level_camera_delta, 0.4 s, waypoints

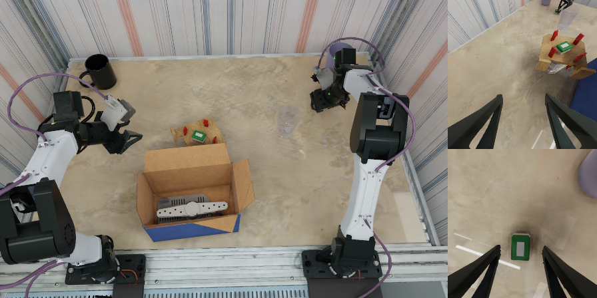R 318 910 690, -12 94 33, 94 0 35, 59. L -258 780 506, 58 65 50, 66 0 -75, 60. Camera 936, -1 87 50, 100 1 0

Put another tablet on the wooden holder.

R498514500500502500501 L500501500500501500499
